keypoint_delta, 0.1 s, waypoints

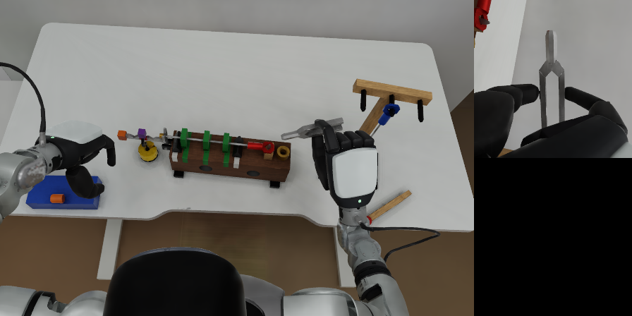R 195 628 384, -33 12 94, -18 -98 6, 29, tips -10 88 192, -11 134 194, -17 98 120, -37 101 116, -58 102 120. L -234 724 324, 19 98 -6, 25 1 97, 45, tips -6 73 201, -4 133 205, 5 92 125, 26 97 121, 46 100 126. Camera 868, 5 89 45, 100 -5 0

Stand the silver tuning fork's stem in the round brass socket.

R500499504504483503499519497t500500500 L500500500502499505499500496t500501500i500500500l500500500
